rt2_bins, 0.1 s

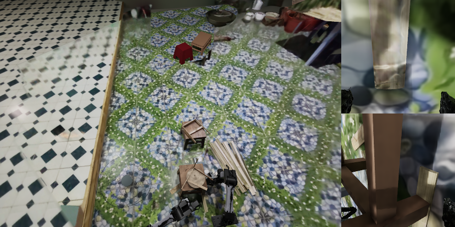R 335 -279 112, 4 75 -66, 0 -66 -75, 94. L 129 -53 80, 1 -9 -100, 29 -95 9, 81. Camera -8 147 1897, 59 -9 -81, -14 -99 0

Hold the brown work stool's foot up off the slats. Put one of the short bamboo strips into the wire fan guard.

0 128 128 128 128 128 128 0 128 128 125 129 128 128 37
